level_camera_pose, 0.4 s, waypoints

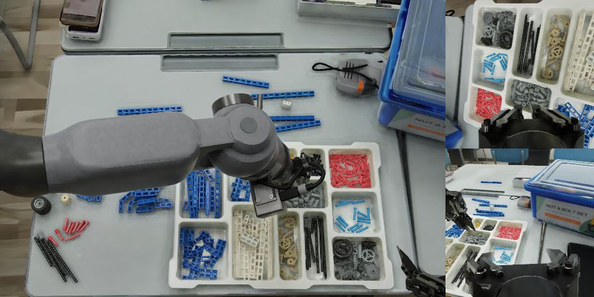R 318 859 193, -23 56 79, 96 2 26, 88. L 138 945 315, 39 92 9, -90 40 -17, 13. Camera 997, 0 93 38, 100 0 0
R579715298477556579596502526088 L534736329539592509410540483013

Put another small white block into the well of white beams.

L532734354520595523403516517025
